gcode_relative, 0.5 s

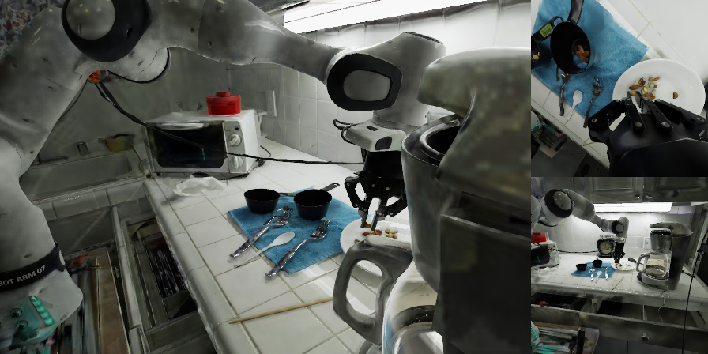R 611 -325 46, -11 16 -98, 63 -75 -19, 17. Camera 162 -696 374, 47 81 -36, 85 -52 -7

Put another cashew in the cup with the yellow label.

G91 G1 X0.3 Y-0.1 Z1.2 A-0.1 B0.1 C0.1 S0.2
